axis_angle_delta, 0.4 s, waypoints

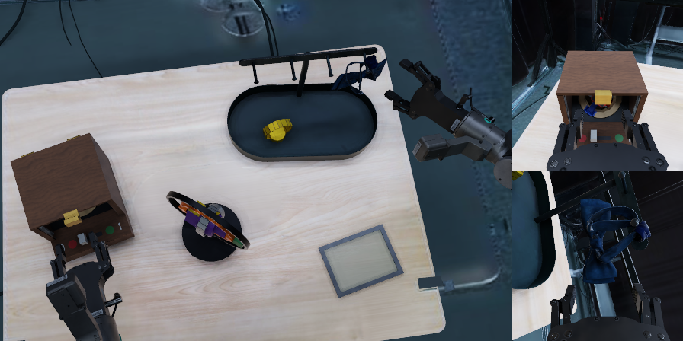R 573 -329 118, 76 64 -11, 33 -24 91, 70. L 332 266 157, 94 23 -26, 24 -97 0, 48. Camera 120 -1 1121, 30 -4 -95, -13 -99 0

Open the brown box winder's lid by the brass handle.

right position: -0.3 -0.1 -0.1; rotation: 0.12 0.81 0.57 0.1; gripper: 7.1
left position: 4.1 0.9 -1.5; rotation: 0.59 0.80 0.03 0.7; gripper: 4.8
